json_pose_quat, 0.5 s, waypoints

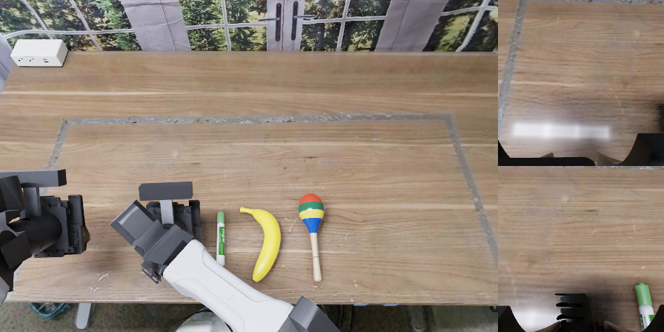R 415 136 30, 68 1 -73, 1 -100 0, 48. L 382 326 114, 57 0 -82, 0 -100 0, 50. Camera 151 -4 765, 50 -1 -87, -4 -100 -1
{"right": {"position": [0.415, 0.136, 0.030], "rotation": [0.003, -0.931, -0.003, -0.366], "gripper": 0.048}, "left": {"position": [0.382, 0.326, 0.114], "rotation": [0.002, 0.954, -0.001, 0.301], "gripper": 0.050}}

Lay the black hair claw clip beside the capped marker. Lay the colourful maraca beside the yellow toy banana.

{"right": {"position": [0.416, 0.135, 0.023], "rotation": [-0.001, -0.934, -0.001, -0.357], "gripper": 0.006}}
